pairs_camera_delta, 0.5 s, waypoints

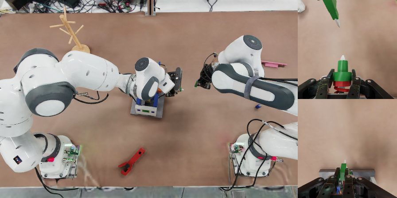R 257 -84 905, -25 30 92, -13 93 -34, 12. L 154 -56 1017, 54 25 80, -14 97 -20, 40. Camera 1039, 0 -34 -94

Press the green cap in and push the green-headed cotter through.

R: position x=+0 y=+0 z=+0 grip=-12 | L: position x=-7 y=+4 z=+12 rotation rx=+0.2 ry=-0.8 rz=+1.1 grip=-40
